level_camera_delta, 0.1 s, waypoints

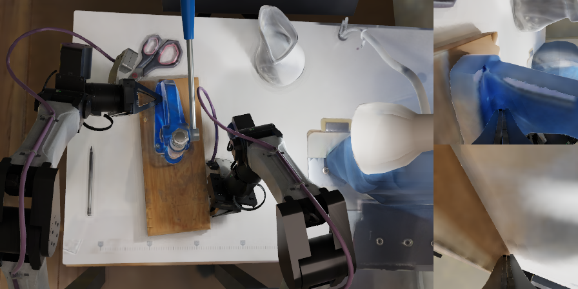R 128 983 -2, -37 76 -53, 92 37 -11, 0. L -1 937 231, 92 39 10, 40 -91 -10, 0. Camera 1004, 13 98 14, 99 -14 0

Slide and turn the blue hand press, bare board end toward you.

R460487491498510513500 L525503484495509496500
